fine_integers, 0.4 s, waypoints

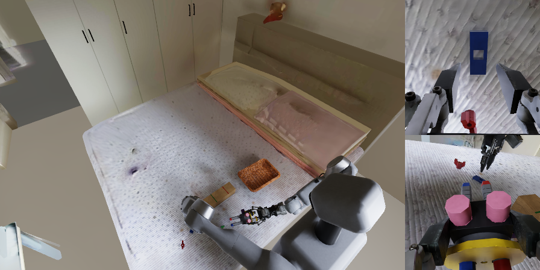R 320 -22 155, 45 81 -38, 88 -33 34, 64. L 512 263 64, -1 0 -100, -87 -50 1, 40. Camera 41 520 1495, 56 -40 -73, -58 -81 0
31972,-2168,15469,-17497,-15424,-14803,6403,51178,26253,6442,27113,-15756,-148,4009

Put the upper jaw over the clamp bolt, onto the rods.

30721,-2139,10470,-19817,-12665,-11543,4388,51189,26264,6451,27122,-15795,-175,4010
